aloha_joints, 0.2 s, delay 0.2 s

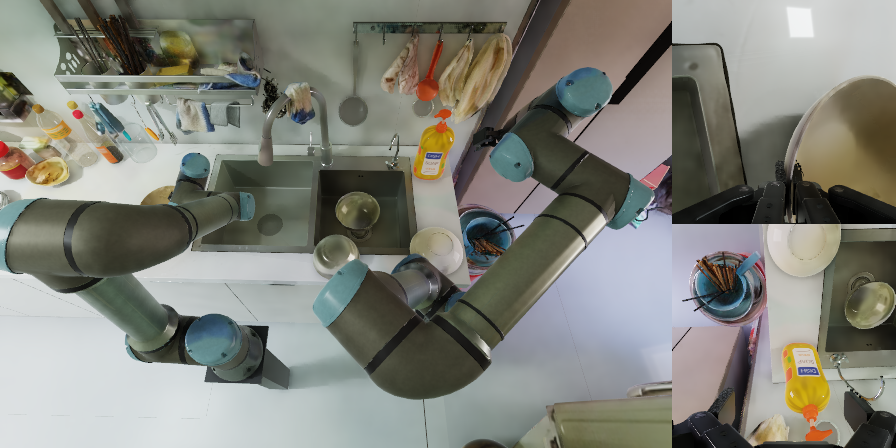R joints 44 -126 111 -95 -71 -40, 361 -416 588, 44 -4 -90, 13 99 3, 88. L joints 88 -81 130 -142 -63 9, 470 495 243, 11 45 -89, 25 85 46, 6. Camera -187 15 1229, 50 -3 -87, -8 -100 -2
[1.531, -1.410, 2.263, -2.487, -1.101, 0.155, 0.07, 0.766, -2.199, 1.945, -1.653, -1.246, -0.703, 1.00]

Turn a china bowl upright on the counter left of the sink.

[1.531, -1.389, 2.274, -2.522, -1.101, 0.160, 0.26, 0.766, -2.199, 1.945, -1.653, -1.246, -0.703, 1.00]
